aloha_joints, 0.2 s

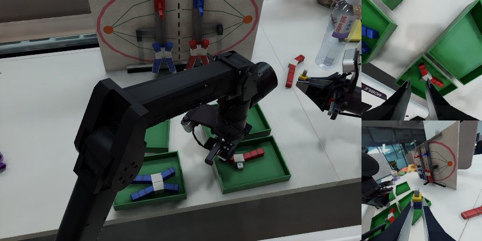R joints -17 102 26 78 -72 15, 352 -239 140, 57 82 0, 79 -55 -25, 15. L joints -56 124 107 -71 -3 -103, 251 -48 60, 2 -2 -100, 74 -67 3, 31. Camera -148 109 715, 60 -8 -79, -14 -99 0
[-0.972, 2.172, 1.875, -1.231, -0.051, -1.794, 0.35, -0.296, 1.783, 0.451, 1.369, -1.258, 0.268, 0.18]

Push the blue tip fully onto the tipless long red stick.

[-0.985, 2.248, 2.002, -1.234, -0.004, -2.304, 0.34, -0.296, 1.783, 0.451, 1.369, -1.258, 0.268, 0.00]
